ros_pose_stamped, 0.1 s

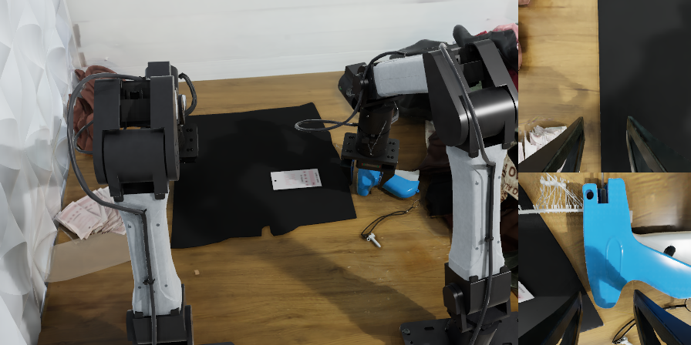R 349 -152 32, 1 -1 -100, -33 -94 0, 53. L 421 213 69, 47 -3 -88, -5 -100 0, 44. Camera -444 143 869, 71 -8 -70, -11 -99 0
right_pose: {position: {x: 0.3490, y: -0.1519, z: 0.0322}, orientation: {x: 0.986, y: -0.169, z: 0.005, w: 0.003}}
right_gripper: {position: 0.0529}
left_pose: {position: {x: 0.4213, y: 0.2126, z: 0.0686}, orientation: {x: 0.969, y: -0.025, z: 0.244, w: 0.009}}
left_gripper: {position: 0.0440}

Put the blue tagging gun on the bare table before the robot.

right_pose: {position: {x: 0.3483, y: -0.1516, z: 0.0224}, orientation: {x: 0.986, y: -0.165, z: -0.006, w: 0.003}}
right_gripper: {position: 0.0520}
left_pose: {position: {x: 0.4213, y: 0.2126, z: 0.0684}, orientation: {x: 0.970, y: -0.025, z: 0.243, w: 0.009}}
left_gripper: {position: 0.0436}
